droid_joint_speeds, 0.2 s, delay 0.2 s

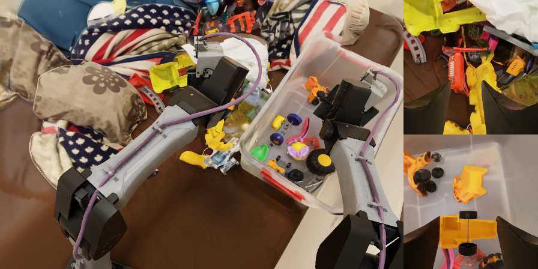R joints 2 127 102 -14 22 18, 590 -267 102, 73 -35 -58, -44 -90 -1, 67. L joints -23 116 104 -37 -36 -29, 505 115 173, 72 34 -60, 38 -92 -7, 38. Camera 145 2 770, 38 12 -92, 29 -96 -1

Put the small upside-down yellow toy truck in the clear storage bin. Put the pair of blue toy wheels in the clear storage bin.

[0.01, 0.07, -0.12, 0.19, 0.04, 0.02, 0.69, 0.23, 0.00, -0.20, 0.11, 0.01, -0.13, 0.47]
